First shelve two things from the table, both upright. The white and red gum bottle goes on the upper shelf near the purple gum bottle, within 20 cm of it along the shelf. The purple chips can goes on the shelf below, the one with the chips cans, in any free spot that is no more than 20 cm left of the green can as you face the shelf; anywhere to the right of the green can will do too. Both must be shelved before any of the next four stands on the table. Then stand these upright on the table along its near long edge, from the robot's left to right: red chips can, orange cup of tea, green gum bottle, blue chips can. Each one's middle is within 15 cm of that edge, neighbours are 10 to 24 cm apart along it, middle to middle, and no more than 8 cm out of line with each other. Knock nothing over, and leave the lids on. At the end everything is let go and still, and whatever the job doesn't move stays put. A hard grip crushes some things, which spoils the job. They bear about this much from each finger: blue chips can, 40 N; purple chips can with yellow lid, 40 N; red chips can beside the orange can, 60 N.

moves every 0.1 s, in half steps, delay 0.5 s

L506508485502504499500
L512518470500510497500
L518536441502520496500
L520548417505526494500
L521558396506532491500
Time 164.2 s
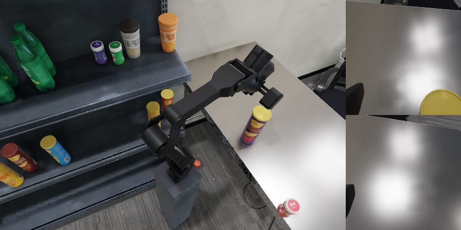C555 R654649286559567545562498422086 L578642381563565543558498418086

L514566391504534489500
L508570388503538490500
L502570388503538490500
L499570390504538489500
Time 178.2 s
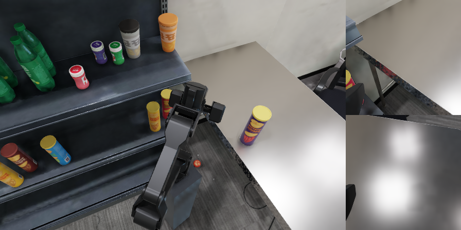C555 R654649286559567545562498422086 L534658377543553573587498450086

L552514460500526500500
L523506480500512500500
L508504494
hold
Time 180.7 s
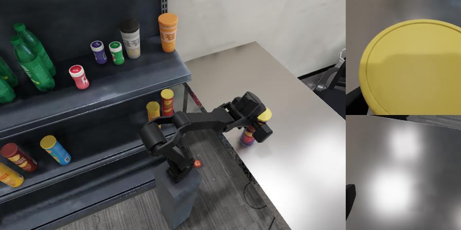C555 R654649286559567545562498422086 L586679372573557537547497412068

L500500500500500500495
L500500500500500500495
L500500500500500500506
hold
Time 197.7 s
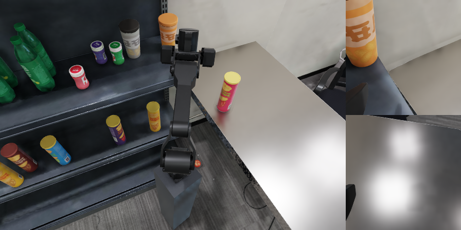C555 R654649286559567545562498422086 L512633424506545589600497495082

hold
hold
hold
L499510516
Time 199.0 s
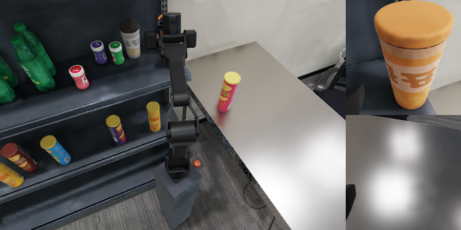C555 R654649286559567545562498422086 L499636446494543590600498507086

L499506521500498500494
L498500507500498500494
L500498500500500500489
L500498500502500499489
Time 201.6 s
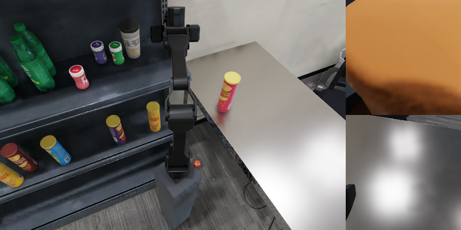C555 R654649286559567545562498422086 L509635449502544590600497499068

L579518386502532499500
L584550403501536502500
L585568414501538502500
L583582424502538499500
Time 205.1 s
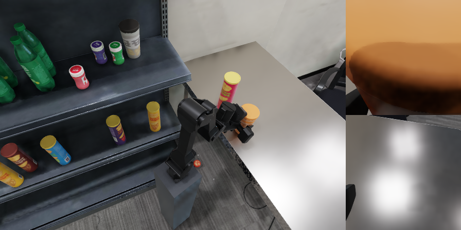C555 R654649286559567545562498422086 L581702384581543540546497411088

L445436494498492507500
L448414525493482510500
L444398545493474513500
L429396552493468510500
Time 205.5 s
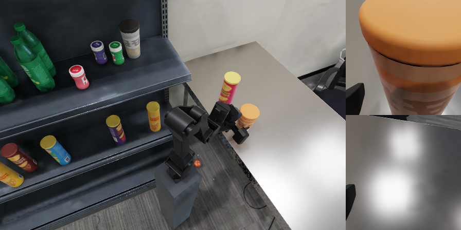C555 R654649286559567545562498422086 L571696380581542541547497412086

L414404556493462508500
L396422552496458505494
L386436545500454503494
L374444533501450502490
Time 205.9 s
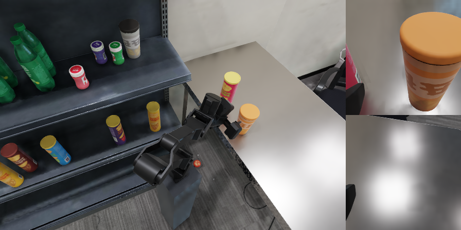C555 R654649286559567545562498422086 L560681383573550547556496417086

L371448523500450500492
L369448520500450500500
L371450519500450500500
L374450526500454500500
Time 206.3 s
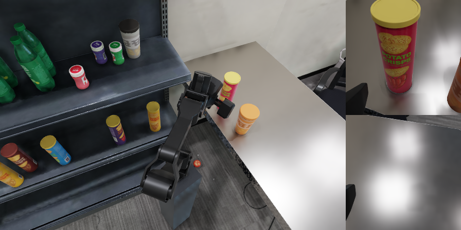C555 R654649286559567545562498422086 L544666393556555562575497434079

L374452536498456501500
L377454549498462501500
L380458557498468501500
L376462552498472501500
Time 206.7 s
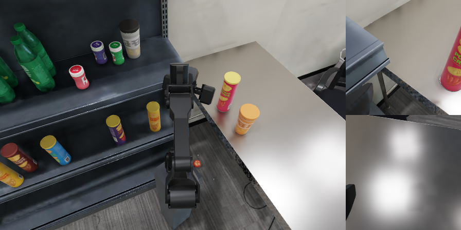C555 R654649286559567545562498422086 L516655398528555578595497469070

L374464546496474501500
L370464534496476501500
L367466527497476500500
L373466515497478500500
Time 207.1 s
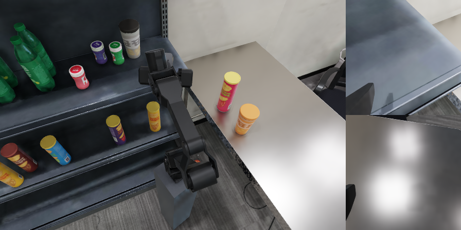C555 R654649286559567545562498422086 L492647408505557582600497496070

L381472506497480500500
L414478500500486500500
L440484498500490500500
L474490499
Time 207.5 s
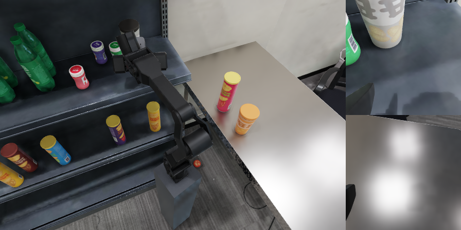C555 R654649286559567545562498422086 L466640416491560579599497513070

L493494500
hold
L498496501
hold
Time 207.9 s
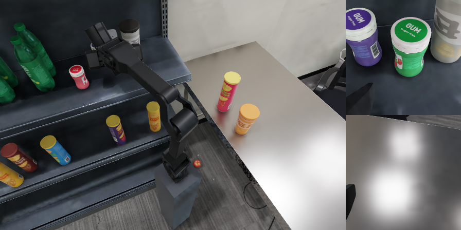C555 R654649286559567545562498422086 L449637417483561577597497524070

hold
L502496499
hold
hold
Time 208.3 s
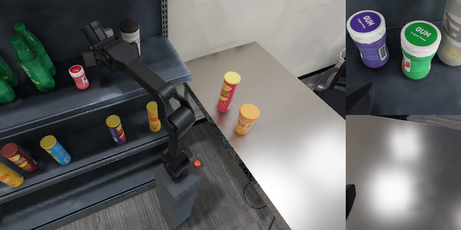C555 R654649286559567545562498422086 L447636417483562577597496525070

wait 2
L498512517500502500495
L496524534498506501495
L494544558498510501492
L492554572500510500500
L494552570500510500500
L492546562499508498500
L492534546500506500500
L495524536500504500500
L496512518500502500495
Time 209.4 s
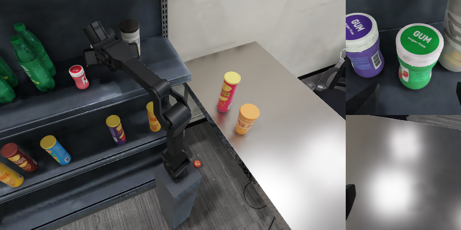C555 R654649286559567545562498422086 L446643427487561578598497519056

L499504506500500500495
L500500500500500500492
L500500500500500500492
L500500500500500500492
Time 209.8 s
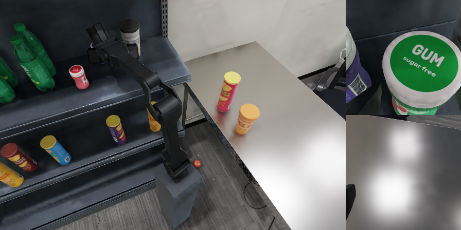C555 R654649286559567545562498422086 L444651437491562578599497514058

L500500500500500500492
L500500500500500500495
L499500498500500500492
L500502500500500500495
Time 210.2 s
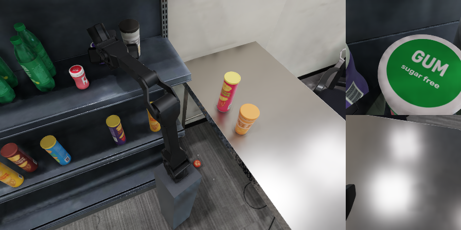C555 R654649286559567545562498422086 L444652438491562578599497514047

L500500500500500500495
L500500500500500500506
hold
hold
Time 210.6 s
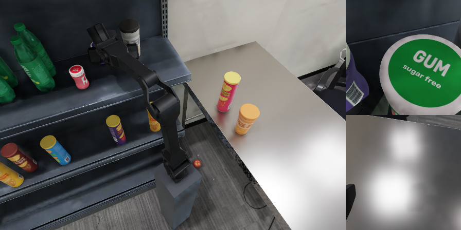C555 R654649286559567545562498422086 L444652438491562578599497514045

hold
L502480499
L503464498
L517456482500492500500
L531462468500488500500
L558468441500478500500
L574470418500470500500
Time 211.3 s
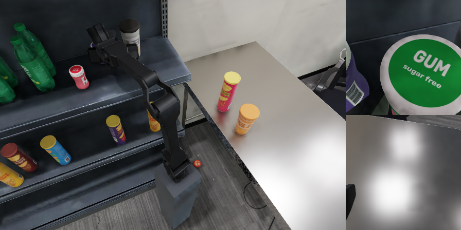C555 R654649286559567545562498422086 L444651438491562578599497514045

L594476413500474500500
L604480418500480500500
L619492434500496500500
L627498445502508499500
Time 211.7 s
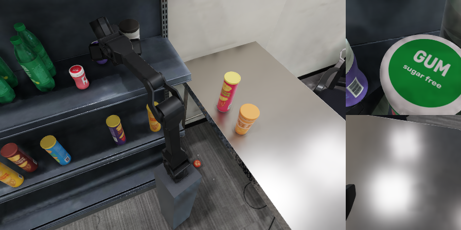C555 R654649286559567545562498422086 L449644433486562577598497520045

L631512457500524500500
L633518463501536502500
L631526460500542500500
L629528454500544500500
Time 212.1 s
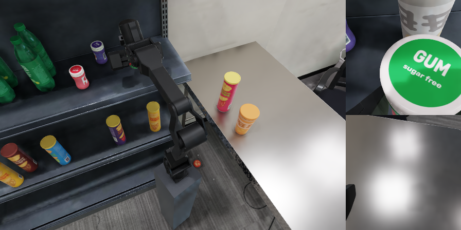C555 R654649286559567545562498422086 L472638416474562574594498535045

L623528441500546500500
L618530430500548500500
L610532420500552500500
L607536416500554500500
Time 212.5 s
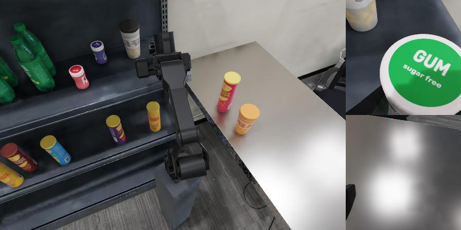C555 R654649286559567545562498422086 L498641407491561578599497513045

L608546424500556500500
L610556433500558500500
L613564444500556500500
L615566450500556500500
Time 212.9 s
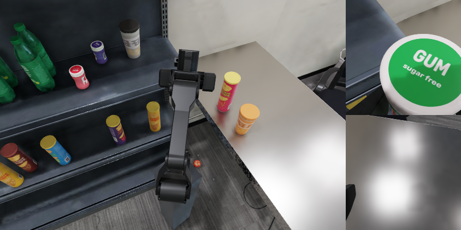C555 R654649286559567545562498422086 L521647392518562577598498479045

L614566445500552500500
L609564442500550500500
L607564433500548500500
L602566432502544499500
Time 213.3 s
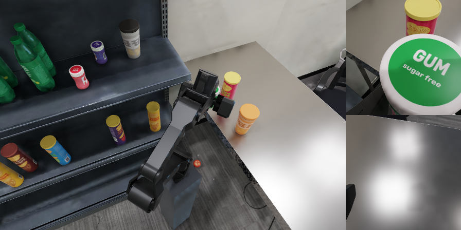C555 R654649286559567545562498422086 L539656379543562566585498447045

L600574433502538499500
L597580443500530500500
L600584456500520500500
L602586465500514500500
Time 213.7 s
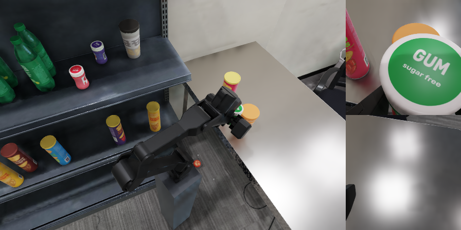C555 R654649286559567545562498422086 L563671366565562543557497418045

L586586477500508500500
L571586484
L542574493
L518562497
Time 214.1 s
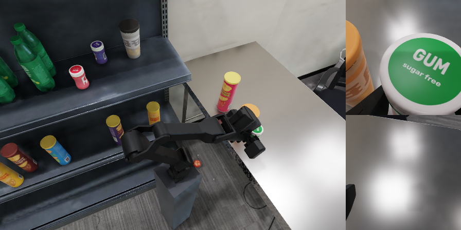C555 R654649286559567545562498422086 L580685356573562529538498408045

L504544499
L500530500
L500514500
L497508500
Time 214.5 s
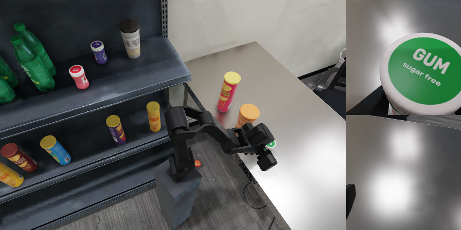C555 R654649286559567545562498422086 L597704351574562525534498406045

L496506498
L496508498
L494508499
L496506498
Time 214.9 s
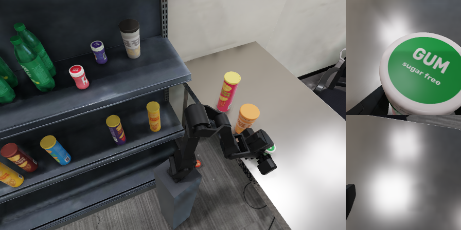C555 R654649286559567545562498422086 L598709351575560526534498406045

L496508498
L497508500
L494508499
L496506498
L494508499
L494508499500500503525
L496508498498500501525
L481496492500500503516
L470474488
L437452480
L412436477
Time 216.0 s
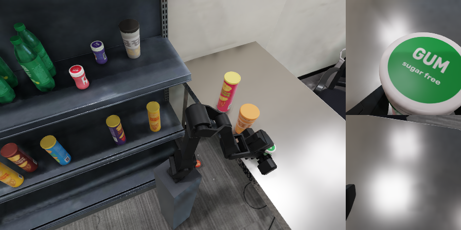C555 R654649286559567545562498422086 L598710351575561526534498406054

L398422498500492497500
L392420520500486497500
L391424548502472496500
L392430563502464496500
